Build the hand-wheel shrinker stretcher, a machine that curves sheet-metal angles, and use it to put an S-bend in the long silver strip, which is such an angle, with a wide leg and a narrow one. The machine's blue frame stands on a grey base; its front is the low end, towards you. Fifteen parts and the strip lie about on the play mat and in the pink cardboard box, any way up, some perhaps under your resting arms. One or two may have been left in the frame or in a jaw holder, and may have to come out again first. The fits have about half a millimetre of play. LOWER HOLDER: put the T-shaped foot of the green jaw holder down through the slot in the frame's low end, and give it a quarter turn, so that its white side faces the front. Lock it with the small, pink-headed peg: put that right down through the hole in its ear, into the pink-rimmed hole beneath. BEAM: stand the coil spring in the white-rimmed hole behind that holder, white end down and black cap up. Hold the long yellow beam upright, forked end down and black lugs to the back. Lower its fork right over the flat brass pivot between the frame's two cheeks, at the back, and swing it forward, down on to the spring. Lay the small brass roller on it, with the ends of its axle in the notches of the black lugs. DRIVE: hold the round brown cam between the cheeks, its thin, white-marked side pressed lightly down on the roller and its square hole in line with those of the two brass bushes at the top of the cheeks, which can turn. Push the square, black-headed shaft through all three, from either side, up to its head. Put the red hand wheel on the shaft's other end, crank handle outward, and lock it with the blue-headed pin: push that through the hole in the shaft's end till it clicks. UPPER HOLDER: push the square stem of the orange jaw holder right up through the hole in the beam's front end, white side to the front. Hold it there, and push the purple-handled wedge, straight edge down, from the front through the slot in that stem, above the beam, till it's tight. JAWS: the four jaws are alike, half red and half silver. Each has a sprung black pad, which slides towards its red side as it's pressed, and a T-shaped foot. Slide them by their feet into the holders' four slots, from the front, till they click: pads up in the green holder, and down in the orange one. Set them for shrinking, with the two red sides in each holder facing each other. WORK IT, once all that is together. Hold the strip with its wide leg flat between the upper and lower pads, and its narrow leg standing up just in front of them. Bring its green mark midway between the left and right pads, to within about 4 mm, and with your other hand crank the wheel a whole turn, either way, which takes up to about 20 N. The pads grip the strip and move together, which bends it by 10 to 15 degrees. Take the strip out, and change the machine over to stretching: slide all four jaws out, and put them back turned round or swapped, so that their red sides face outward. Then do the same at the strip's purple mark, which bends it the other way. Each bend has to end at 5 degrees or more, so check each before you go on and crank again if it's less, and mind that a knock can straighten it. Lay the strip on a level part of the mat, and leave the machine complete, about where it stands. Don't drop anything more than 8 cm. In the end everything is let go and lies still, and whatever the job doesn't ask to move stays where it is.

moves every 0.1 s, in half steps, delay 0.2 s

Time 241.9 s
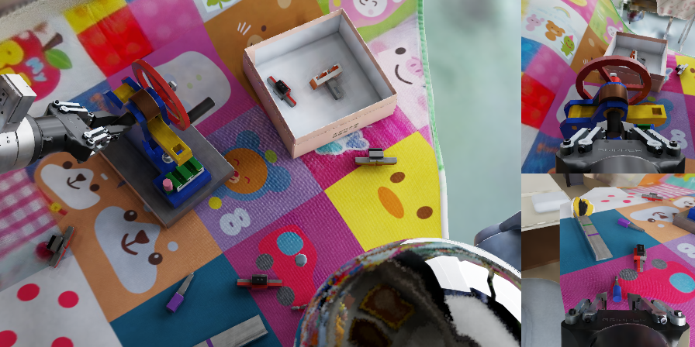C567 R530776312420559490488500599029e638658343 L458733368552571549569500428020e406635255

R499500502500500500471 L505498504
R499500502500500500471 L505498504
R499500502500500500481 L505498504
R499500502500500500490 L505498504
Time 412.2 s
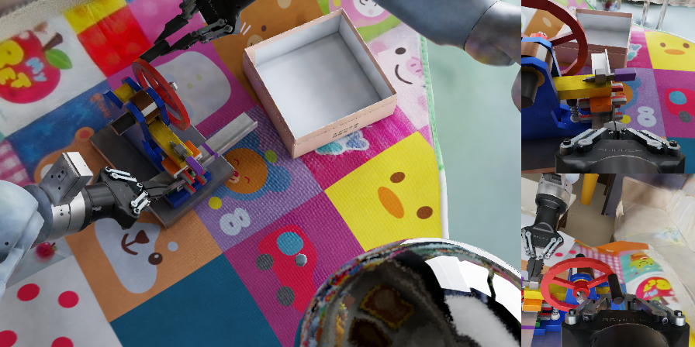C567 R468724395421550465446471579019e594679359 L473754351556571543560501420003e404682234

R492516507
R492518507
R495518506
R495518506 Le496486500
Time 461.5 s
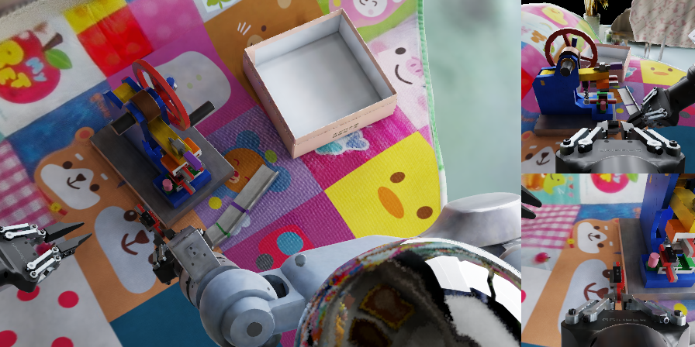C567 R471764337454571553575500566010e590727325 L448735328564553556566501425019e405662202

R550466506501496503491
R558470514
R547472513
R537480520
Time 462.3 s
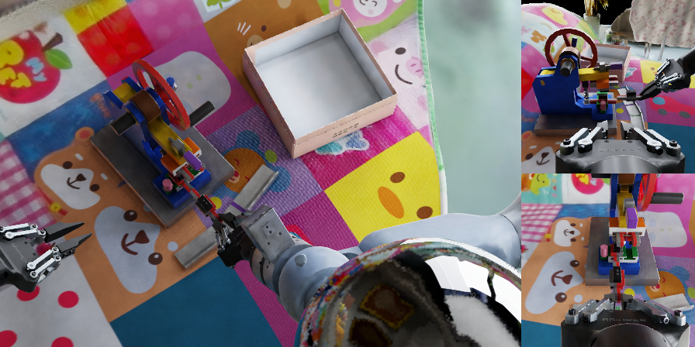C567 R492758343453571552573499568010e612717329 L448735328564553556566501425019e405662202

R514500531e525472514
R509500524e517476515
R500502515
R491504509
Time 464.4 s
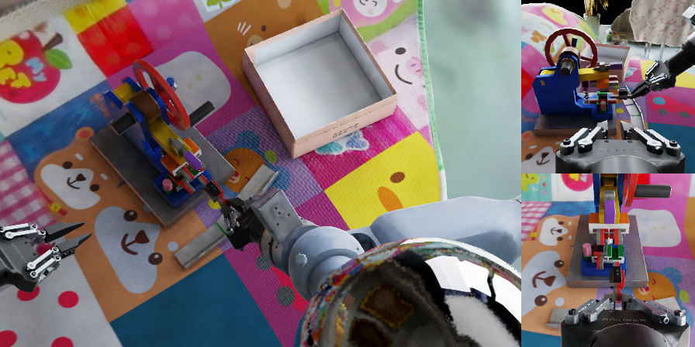C567 R492763349452571552573500568010e616713332 L448735328564553556566501425019e405662202

R496494500
R496494500
R496494500
R496494500
R497494501
R499496502
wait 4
R499494502
R499492502
R497494501
R497500501
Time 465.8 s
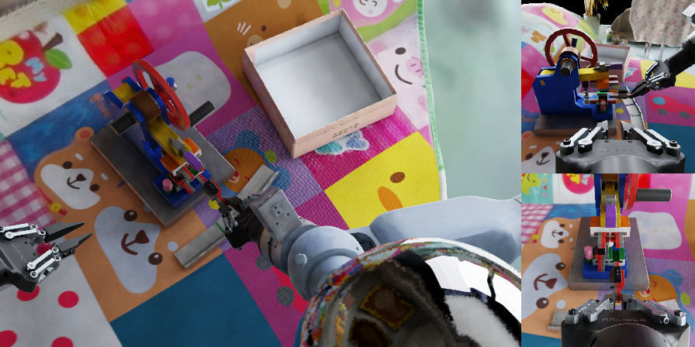C567 R492761350451570552573500568010e616713332 L448735328564553556566501425019e405662202

R494502504
R494502508
R492502512
R491504509e489492515
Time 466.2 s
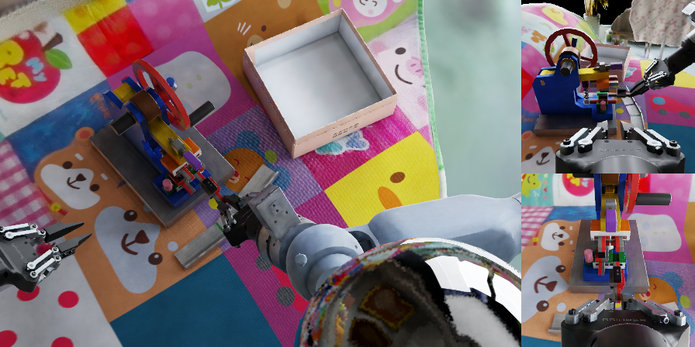C567 R491761351451570552573500568010e615713333 L448735328564553556566501425019e405662202

R496504505e490492513
hold
R501504498
R501504498
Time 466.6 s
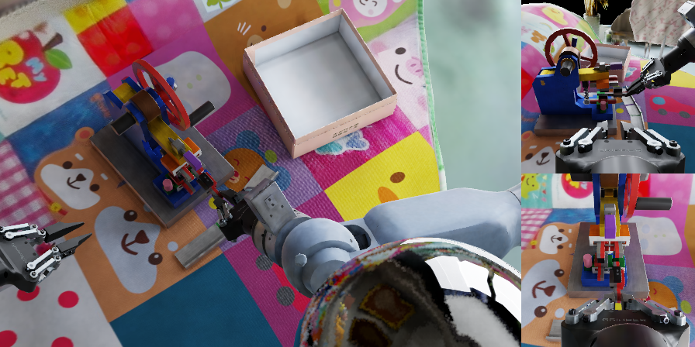C567 R490761352451570552573500568010e614712334 L448735328564553556566501425019e405662202

R501504498
R501504498
R501504498
hold
R495504506
R490504513
R487502514
R491500509
R492500507
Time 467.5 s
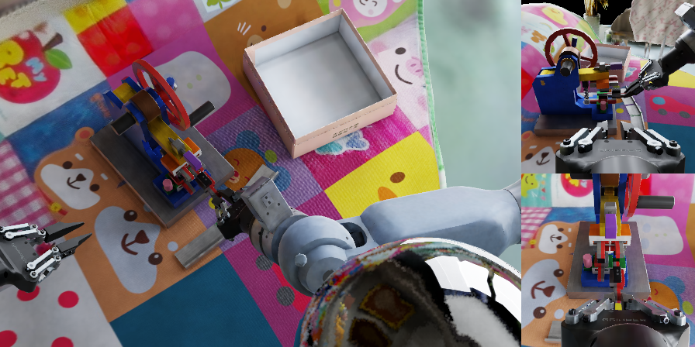C567 R489762353452570552573500568010e613712335 L448735328564553556566501425019e405662202

R492502507
R491502509
R491502509e489490515
R494502508e491488515
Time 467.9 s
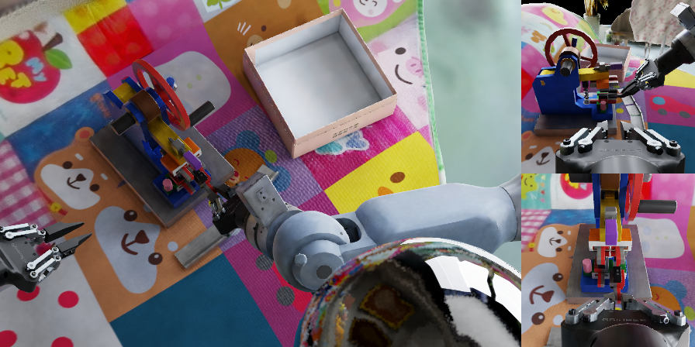C567 R487762355451570552573500568010e611712336 L448735328564553556566501425019e405662202

R497500505
hold
hold
hold
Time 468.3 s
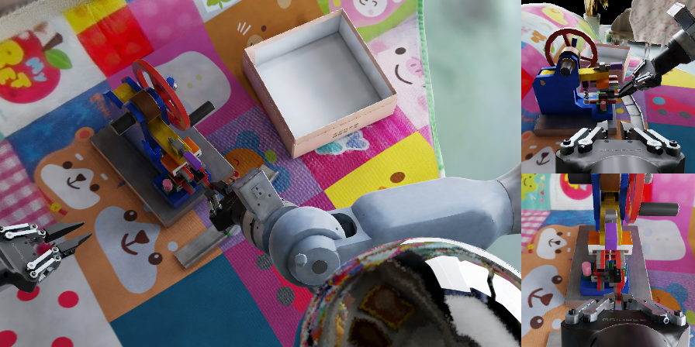C567 R486762356452570552573500568010e610710337 L448735328564553556566501425019e405662202

R494500508
R488500512
R490500513
R491500509
R491498509
R490498511
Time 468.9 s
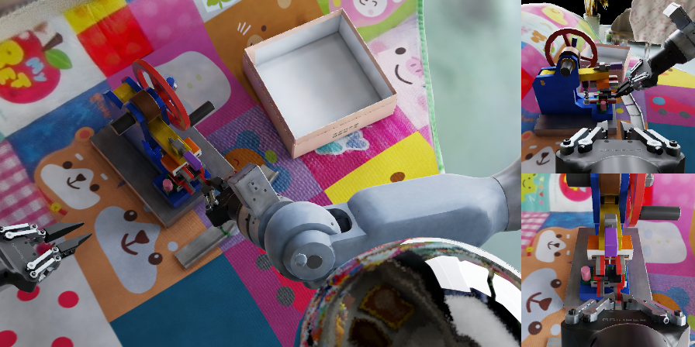C567 R484762358451570552573500568010e609710338 L448735328564553556566501425019e405662202

R491498509e490490513
R493498510e489488515
R493496510
R496496505
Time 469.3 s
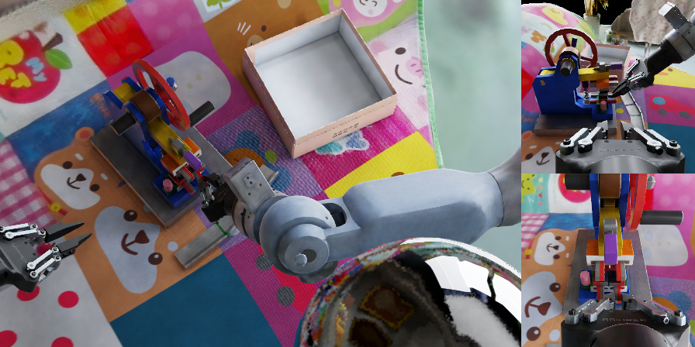C567 R483762359452571552573500568010e607709339 L448735328564553556566501425019e405662202

R497496505
R497496505
R497496505
R497496505
R497496505
R497496505
R497496505
R497496505
R497496505
R497496505
R497496505
R497496505
R499498502
R500500500
R500500500500500500514
R500500500500500500507
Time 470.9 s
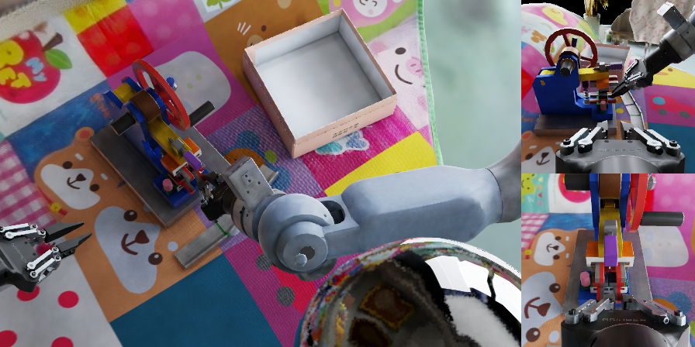C567 R483762359452571552573500568010e607709340 L448735328564553556566501425019e405662202

R500498500500500500505
hold
R505492494
R510486489
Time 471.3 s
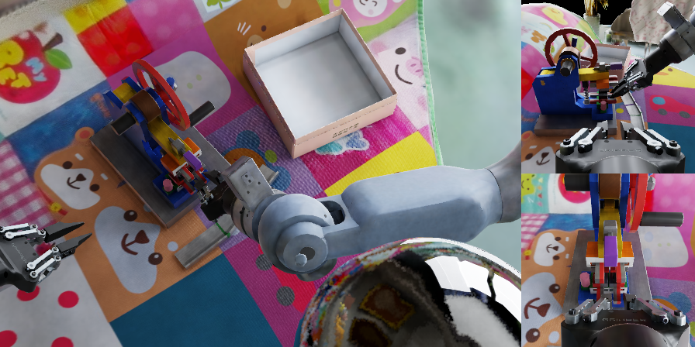C567 R483762360452571552573500568017e607708340 L448735328564553556566501425019e405662202

R523468475
R534454465e520484505
R521466470491504514500e536488495
R506484483486508526500
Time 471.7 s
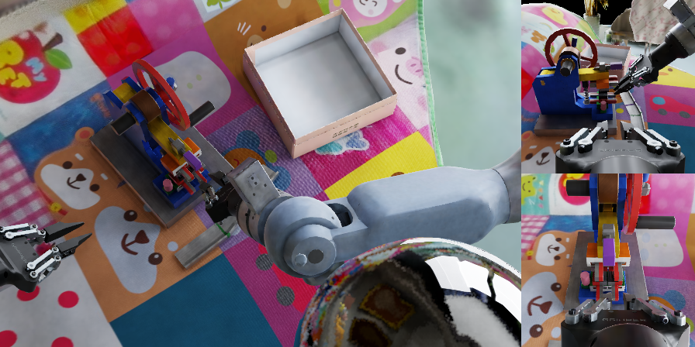C567 R486757357452571552573500568017e609708340 L448735328564553556566501425019e405662202

R507498490482510529504
R505496489482510529500
R507494490482510529506
R507496490482510529500
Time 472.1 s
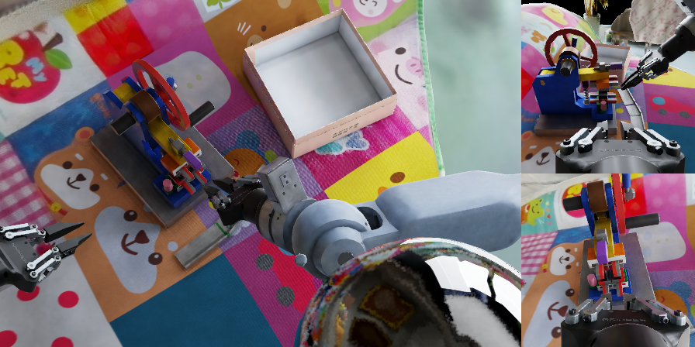C567 R487754353441565547575523562019e620706336 L448735328564553556566501425019e405662202

R508496488482510529500
R509496486480510528500
R509496486480510528505
R508496488482510529500
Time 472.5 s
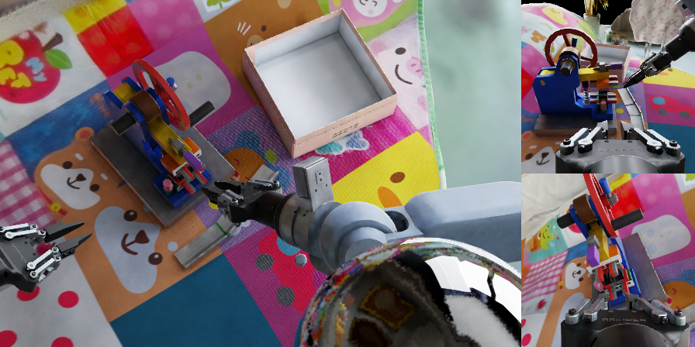C567 R488752351431557544571547552023e629705330 L448735328564553556566501425019e405662202

R506498487480510528505
R508498488480510528500
R509498491482512529500e529506461
R509502491480512528500e526508459
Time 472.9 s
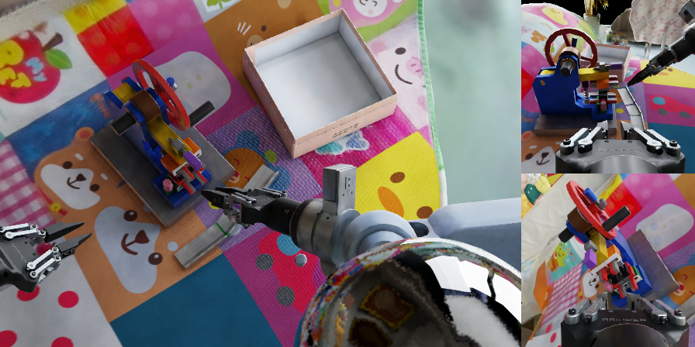C567 R488749349422546542561569539028e636704324 L448735328564553556566501425019e405662202

R507504490480510528500
R507502494483510527500
R508504493481512526500
R505502494480512528500
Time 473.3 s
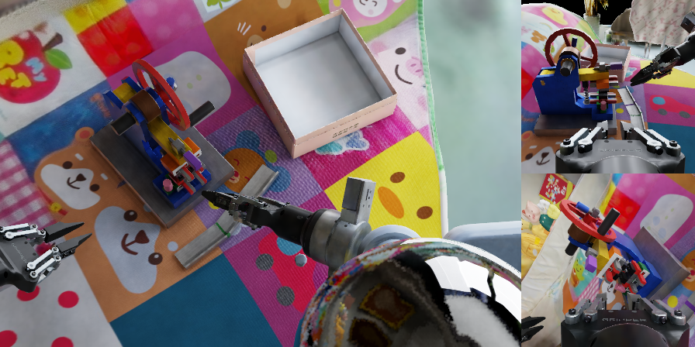C567 R488748347416533543546585525029e640705317 L448735328564553556566501425019e405662202

R503500493480510528500
R503502495480510528500
R499502497480510528500e500530452
R499506497480510528500e496536447
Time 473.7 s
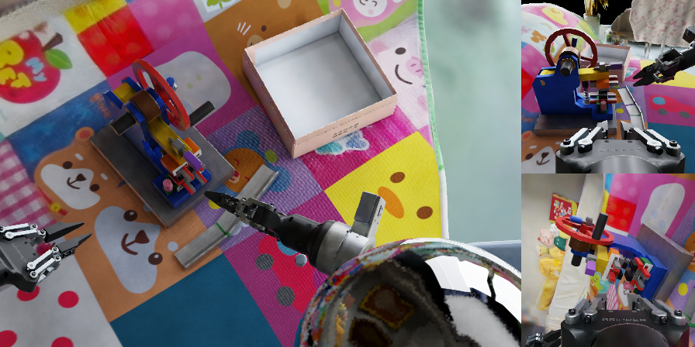C567 R488746346413521545528596509029e641709311 L448735328564553556566501425019e405662202

R497506501484510526500
R495508502486508520500
R492506503488506516500
R495506502494504508500
